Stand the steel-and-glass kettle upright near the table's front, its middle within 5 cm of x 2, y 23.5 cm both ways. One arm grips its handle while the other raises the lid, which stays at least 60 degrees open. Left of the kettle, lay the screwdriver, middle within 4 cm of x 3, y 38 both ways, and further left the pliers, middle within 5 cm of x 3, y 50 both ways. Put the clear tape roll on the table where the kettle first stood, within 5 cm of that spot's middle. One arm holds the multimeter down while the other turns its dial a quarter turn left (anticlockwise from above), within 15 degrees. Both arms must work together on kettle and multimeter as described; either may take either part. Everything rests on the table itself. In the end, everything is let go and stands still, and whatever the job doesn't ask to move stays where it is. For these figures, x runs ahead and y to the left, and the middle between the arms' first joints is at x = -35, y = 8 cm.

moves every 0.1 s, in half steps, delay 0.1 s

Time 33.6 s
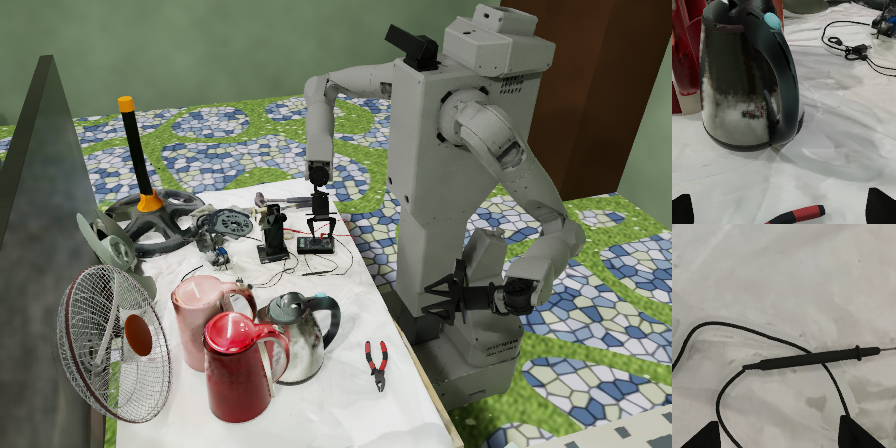C534 R489757603507584446401502490048e490680736 L554719490407526524525500597069e663729565

R458490568501500504500e548480556
R467498573499498502500
R482512585503498497500
R470502576503498499500
R463498572
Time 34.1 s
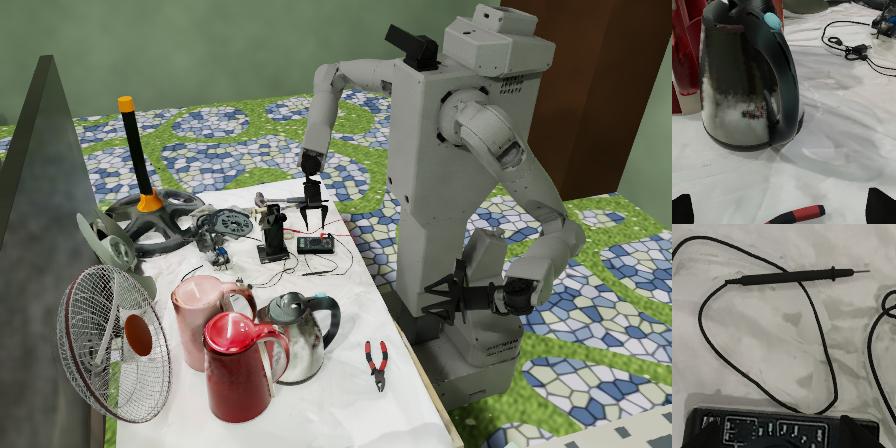C534 R482756619510584447401502486048e500673747 L554719490407526524525500597069e663729565

R458494570501498503500e541476538
R461494571e542478537
R464502574502498501500
R473512582
R457502572502500501500
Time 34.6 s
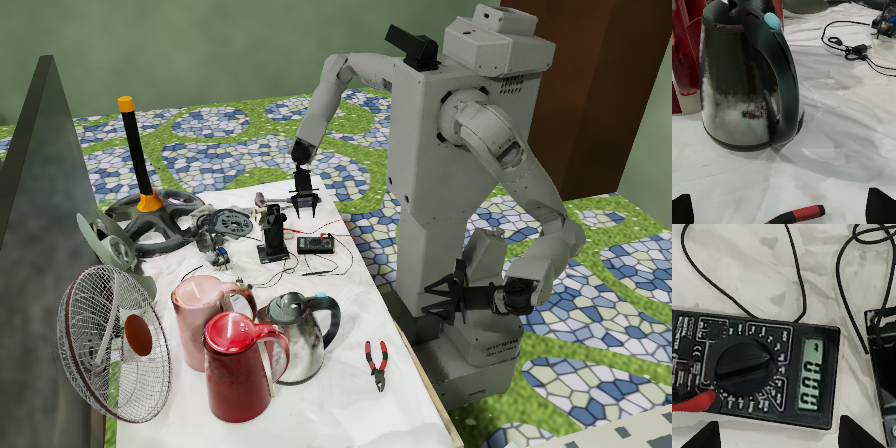C534 R474754635511584447402502483048e507667755 L554719490407526524525500597069e663729565

R451498563
R445498559501500503500
R440496553
R434494546
R431496543
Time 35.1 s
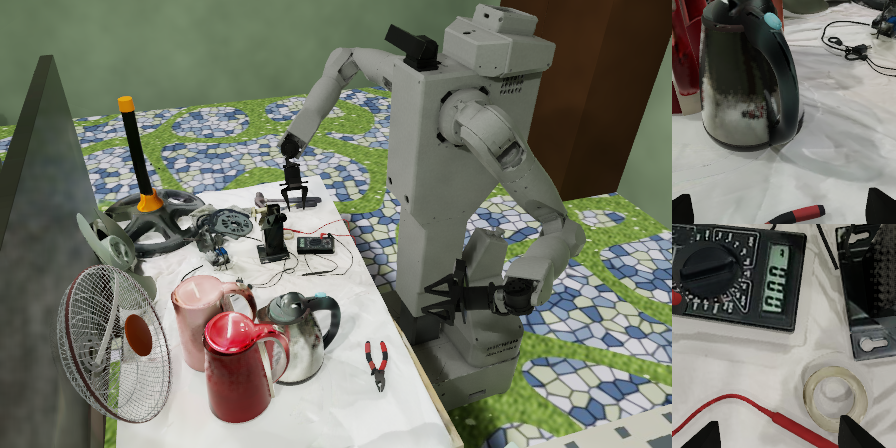C534 R463755649512585448402502482048e511663758 L554719490407526524525500597069e663729565

R428496540499500504496
R427496537
R428496535
R429496532
R431496530
